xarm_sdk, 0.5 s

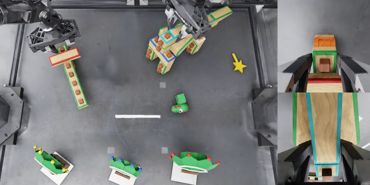R 226 -110 141, -19 27 -94, -82 -58 0, 31. L 219 252 57, -1 1 -100, 39 -92 -1, 31. Camera -156 -1 806, 29 0 -96, 0 -100 0
right.set_servo_cartesian([225.6, -110.2, 140.6, 179.9, 19.5, -54.6])
right.set_gripper_position(465)
left.set_servo_cartesian([219.4, 252.4, 57.3, -179.3, 0.4, 22.7])
left.set_gripper_position(467)

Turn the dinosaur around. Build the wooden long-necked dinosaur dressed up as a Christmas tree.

right.set_servo_cartesian([225.7, -110.2, 140.6, 179.9, 19.5, -54.6])
right.set_gripper_position(0)
left.set_servo_cartesian([218.4, 253.6, 50.0, -179.1, 0.3, 22.5])
left.set_gripper_position(0)
